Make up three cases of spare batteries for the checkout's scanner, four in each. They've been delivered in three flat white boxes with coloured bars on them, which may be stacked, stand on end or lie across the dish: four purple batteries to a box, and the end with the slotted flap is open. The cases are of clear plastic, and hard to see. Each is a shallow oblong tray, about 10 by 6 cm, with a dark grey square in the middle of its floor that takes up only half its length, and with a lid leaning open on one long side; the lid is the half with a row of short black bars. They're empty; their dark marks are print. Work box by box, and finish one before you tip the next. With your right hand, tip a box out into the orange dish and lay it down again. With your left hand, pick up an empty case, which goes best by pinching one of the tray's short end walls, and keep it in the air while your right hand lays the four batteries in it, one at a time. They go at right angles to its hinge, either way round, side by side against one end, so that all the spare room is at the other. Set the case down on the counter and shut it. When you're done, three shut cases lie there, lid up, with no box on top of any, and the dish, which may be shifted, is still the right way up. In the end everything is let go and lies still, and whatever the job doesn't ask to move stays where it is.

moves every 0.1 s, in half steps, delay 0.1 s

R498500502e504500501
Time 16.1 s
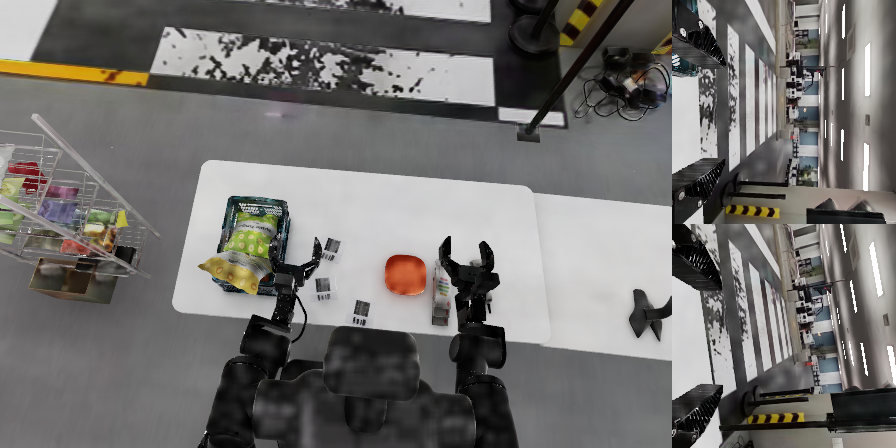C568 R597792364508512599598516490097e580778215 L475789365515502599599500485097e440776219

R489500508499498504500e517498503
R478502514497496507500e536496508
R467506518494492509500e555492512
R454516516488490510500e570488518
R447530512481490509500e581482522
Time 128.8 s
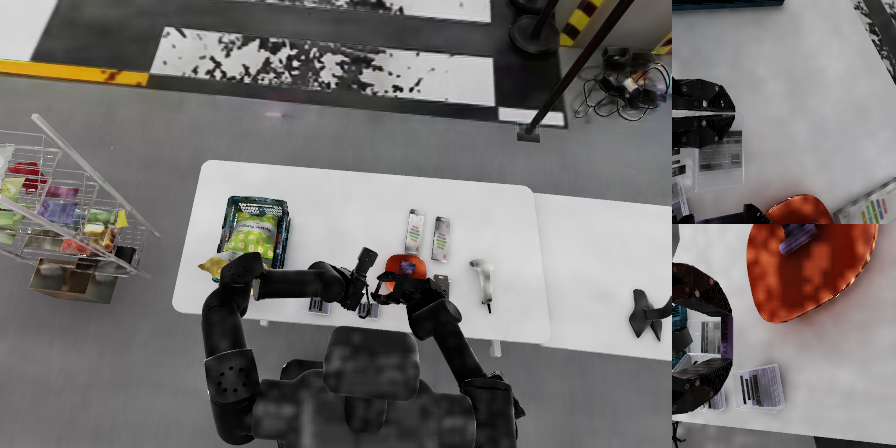C568 R535850335443579525460500408048e594778241 L510847347496588548588526461002e440750306

R496498503
R496498503
R498498502
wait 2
R485498507
R468496514
R452494517
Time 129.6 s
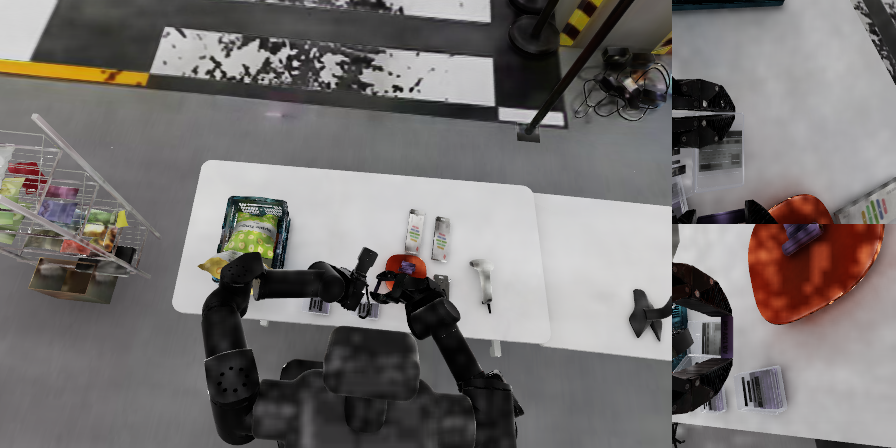C568 R532849337444579525460500408048e592778243 L510847347496588548588526461002e440750306

R451496519498500500500
R468506512
R487516504
R500516498
R498506498
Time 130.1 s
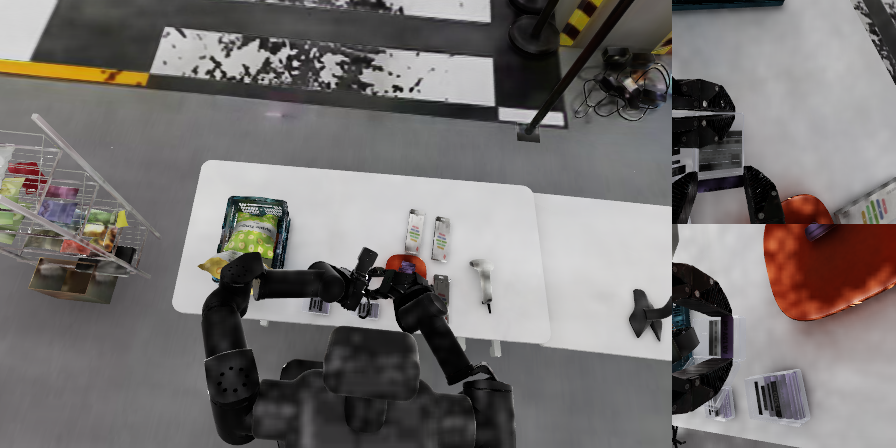C568 R526851339444579525459500409048e588779246 L510847347496588548588526461002e440750306

hold
hold
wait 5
R500500500500500500514
R500500500500500500508
R500500500500500500505
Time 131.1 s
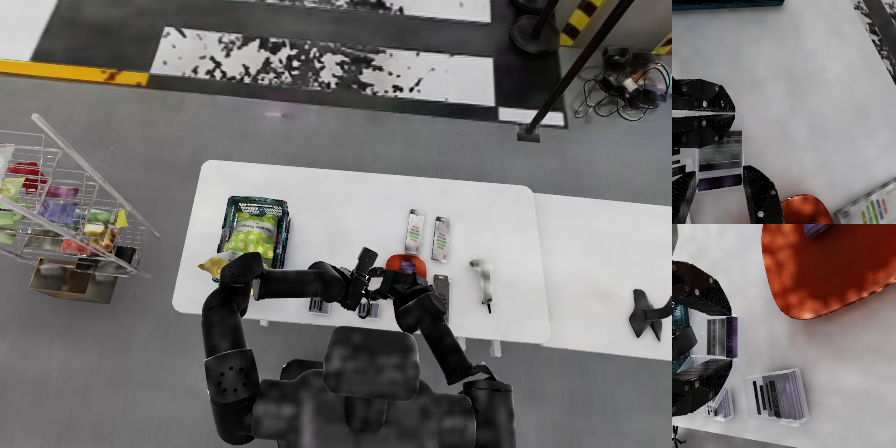C568 R526851339443579524460499409056e588779246 L510847347496588548588526461002e440750306

hold
hold
hold
R517488493
R534476484
R564490480503492493500
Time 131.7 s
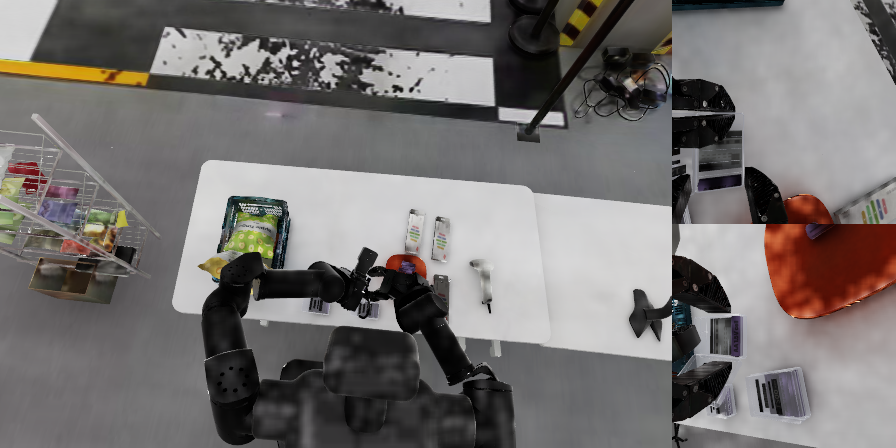C568 R528849338443578524460500408056e591778247 L510847347496588548588526461002e440750306

R579508478504482489500
R570514495508462478500
R553514513511448472500
R544508529516434465500
R552510531519426460500
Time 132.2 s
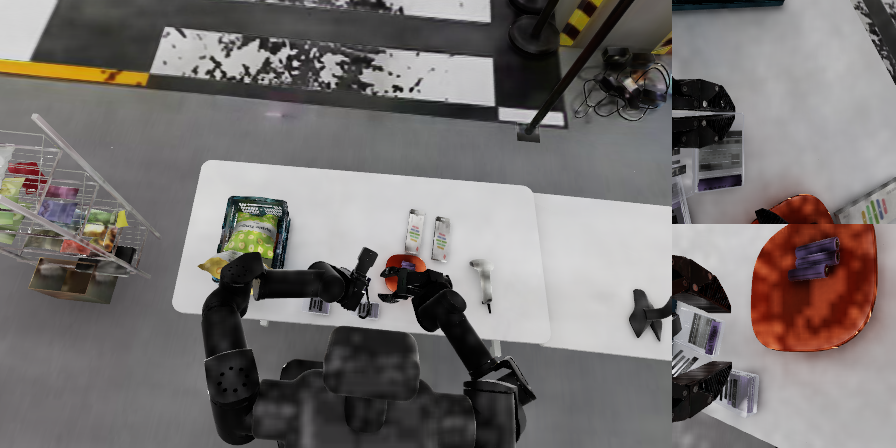C568 R542851338452587511498512401056e602772253 L510847347496588548588526461002e440750306

R553510533519422458500
R555512533517424458500
R553510535517426460504
R555510535519426460500
R552508531518430462500
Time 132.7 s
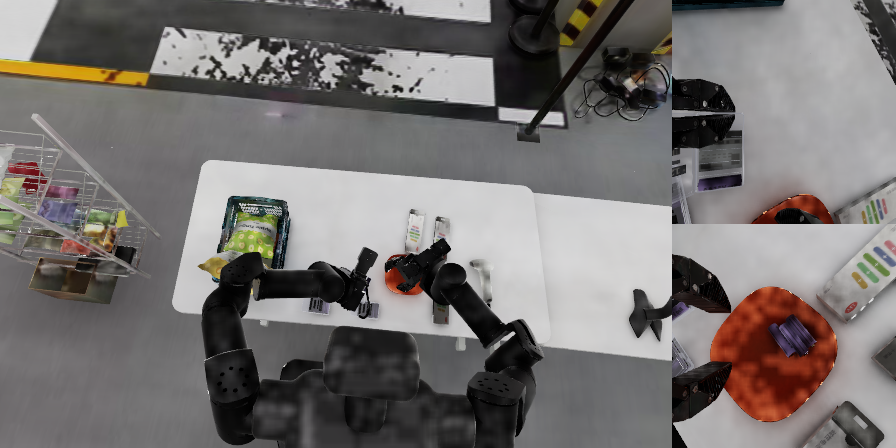C568 R554854345481598504567516428059e605763272 L510847347496588548588526461002e440750306

R548508528516434465500
R537506526513448469500
R526502520510458476500
R517502513505470485500
R514502510504482489500
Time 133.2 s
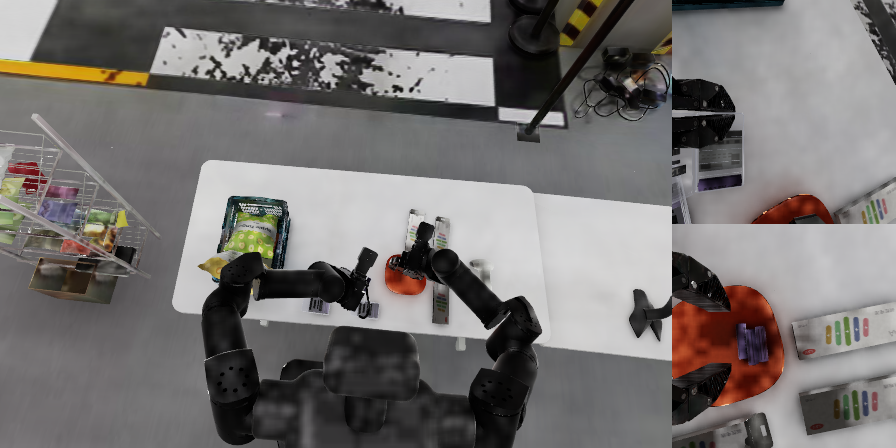C568 R562855350502599510594502466060e605757281 L510847347496588548588526461002e440750306

R509500506503492495500
hold
hold
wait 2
R504514499
R502530500500498498500
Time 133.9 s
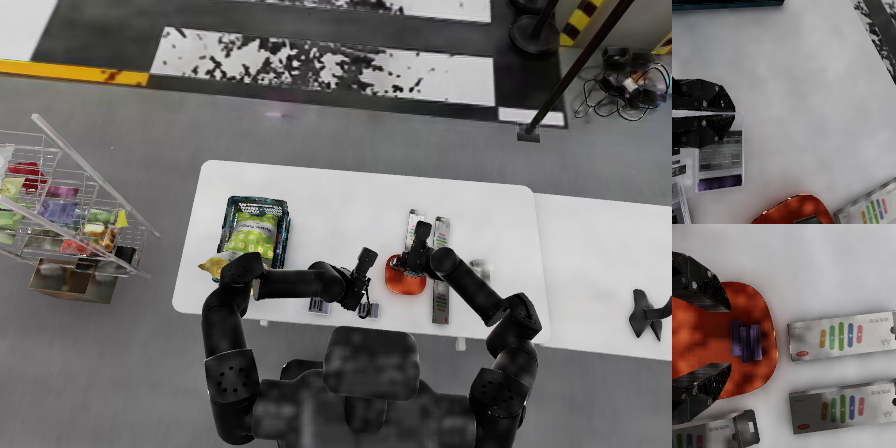C568 R563856351503599512595501469060e604756283 L510847347496588548588526461002e440750306

R502536498
R498532498498498500500
R502528500
R500524500
R500514498500500500484
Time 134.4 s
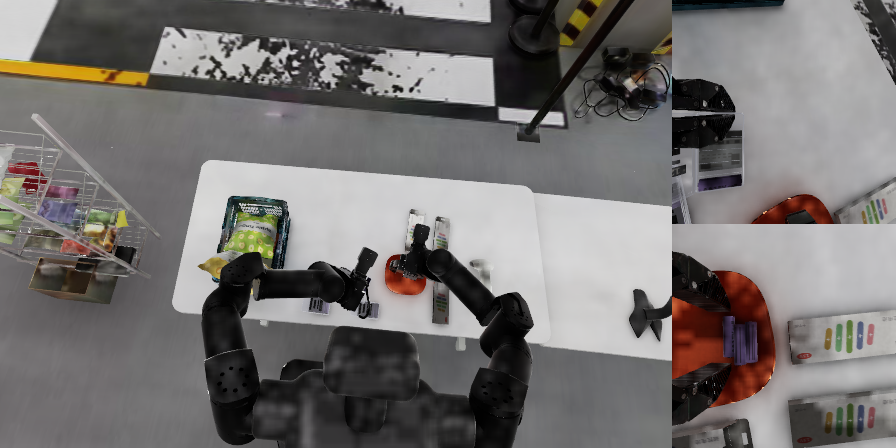C568 R563864351503599512596500470060e601757284 L510847347496588548588526461002e440750306

R498506498500500500484
R500502500500500500488
hold
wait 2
R500480498500500500506
R500458498
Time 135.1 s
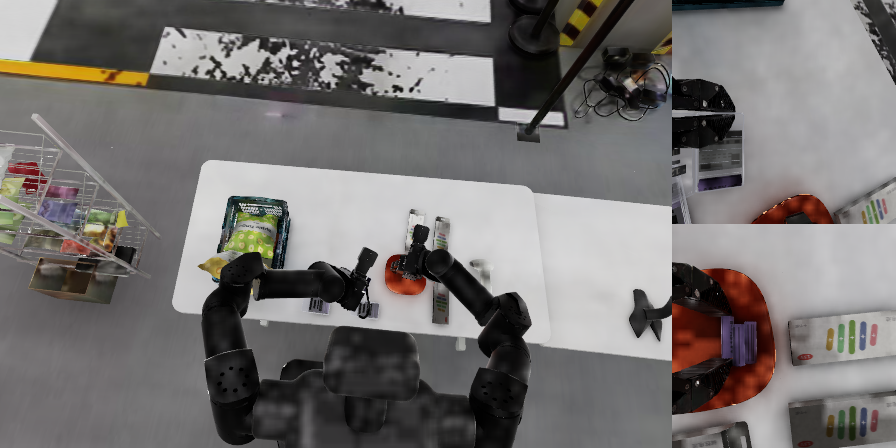C568 R563863351504599511596500471049e601758283 L510847347496588548588526461002e440750306

R487448498497514509500
R477448494495528515500
R465468488490544522500
R456486483487556529500
R449494477484568535500
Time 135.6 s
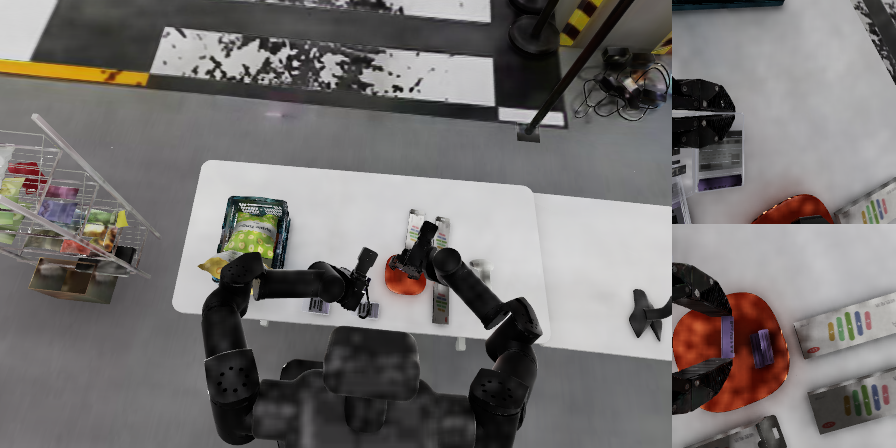C568 R557853349492599505582510443049e604760278 L510847347496588548588526461002e440750306

R440492472484574537500
R440492472482574538500
R436490471483574540500
R440490474483574540500
R438490473481574540500
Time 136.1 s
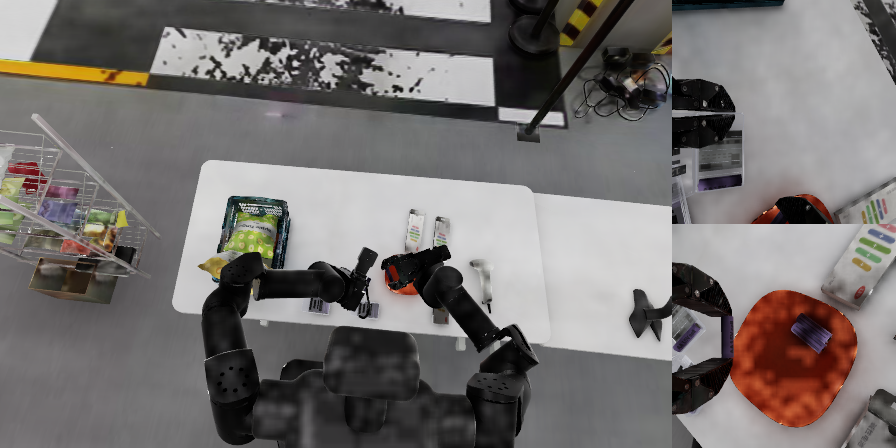C568 R543850344462592507523517404048e601769263 L510847347496588548588526461002e440750306

R442490474482570538500
R445490475484566535500
R455492478487556529500e446534428
R462492480488546524500e448528438
R453494498493530518500
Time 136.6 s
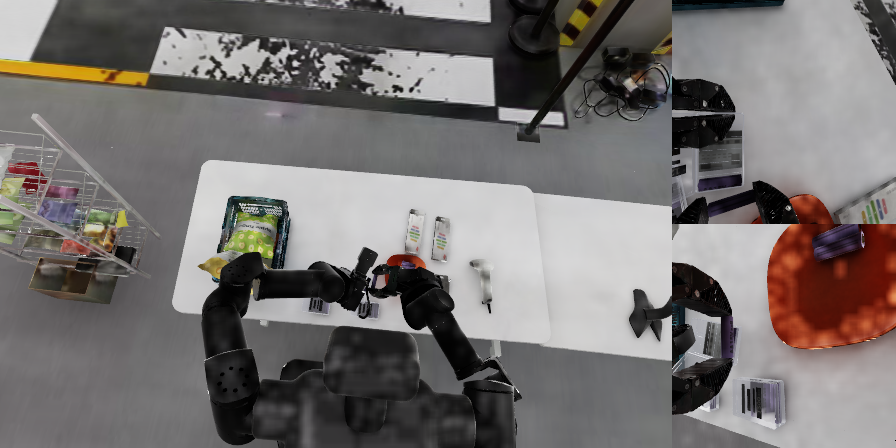C568 R531848339445581522466503406048e591778249 L510847347496588548588526461002e440750306

R441496513496518511500
R452504517499508504500
R472514511
R491512504e507496515
R496504501e512496510
